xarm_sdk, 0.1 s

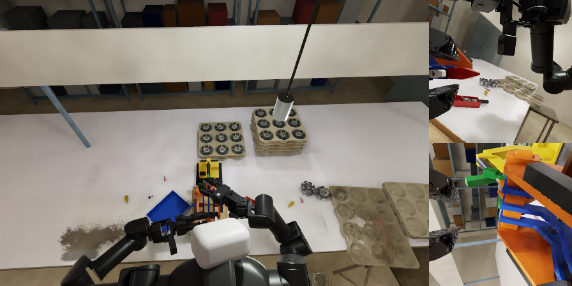R 459 54 339, 67 68 -30, -69 72 9, 37. L 319 28 223, 22 -97 -11, -38 1 -92, 36. Camera -57 16 1258, 64 -3 -77, -5 -100 0
right.set_servo_cartesian([459.2, 53.9, 339.3, 163.3, 71.5, -152.4])
right.set_gripper_position(337)
left.set_servo_cartesian([318.7, 28.5, 222.8, -96.5, -21.5, -164.8])
left.set_gripper_position(335)

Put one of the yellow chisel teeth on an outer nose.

right.set_servo_cartesian([459.1, 53.8, 339.2, 163.3, 71.6, -152.4])
right.set_gripper_position(341)
left.set_servo_cartesian([317.1, 29.1, 222.4, -96.5, -21.5, -164.8])
left.set_gripper_position(337)
